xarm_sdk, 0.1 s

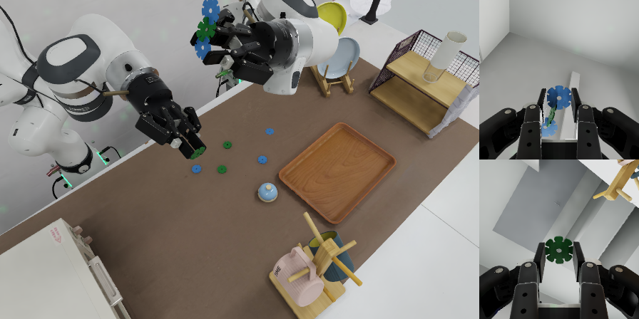R 570 -226 496, 97 1 -24, -14 83 -54, 32. L 564 -171 682, 3 -90 43, 95 -11 -30, 32. Camera 877 -376 957, -42 36 -83, 65 76 -1
right.set_servo_cartesian([569.9, -226.1, 495.8, -114.3, 54.0, -109.6])
right.set_gripper_position(310)
left.set_servo_cartesian([564.3, -171.2, 681.7, -35.3, 58.6, -127.5])
left.set_gripper_position(311)

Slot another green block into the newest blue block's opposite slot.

right.set_servo_cartesian([561.0, -230.9, 555.5, -96.0, 50.2, -92.0])
right.set_gripper_position(4)
left.set_gripper_position(3)
